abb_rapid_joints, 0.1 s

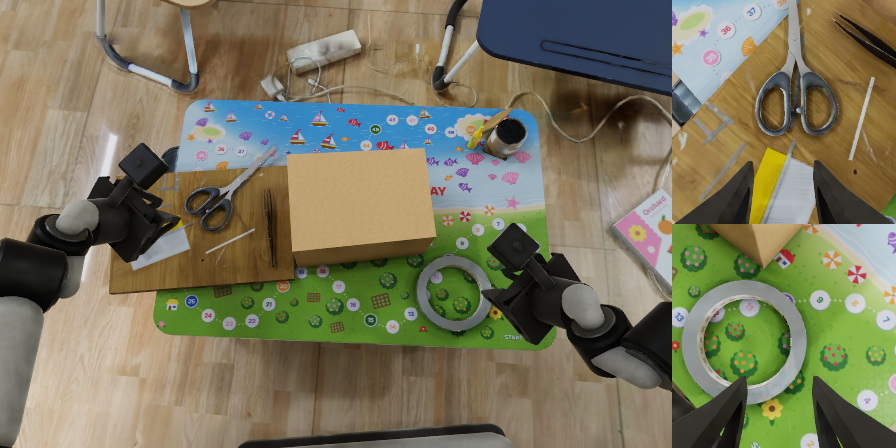R joints -4 59 -29 -121 34 46 -9, 451 -183 76, 38 33 -87, 65 -76 0, 41. L joints -16 37 -13 -81 -2 29 -53, 589 287 82, 37 -41 -84, -74 -67 0, 37. Torso joints 234. Base. Camera 347 51 732, 31 -2 -95, -7 -100 0
T_ROB_R: MoveAbsJ [-4.4,59.1,-29.3,-120.6,33.8,46.5,-9.0], vmax, fine, tool0;
T_ROB_R: g_MoveTo 41.1;
T_ROB_L: MoveAbsJ [-16.4,37.4,-13.3,-80.7,-1.6,28.9,-53.0], vmax, fine, tool0;
T_ROB_L: g_MoveTo 37.2;
Set_torso [233.8];
Set_base [0.0,0.0,0.0];

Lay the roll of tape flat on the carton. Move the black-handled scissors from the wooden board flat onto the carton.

T_ROB_R: g_MoveTo 42.4;
Set_base [1.8,-9.4,0.4];
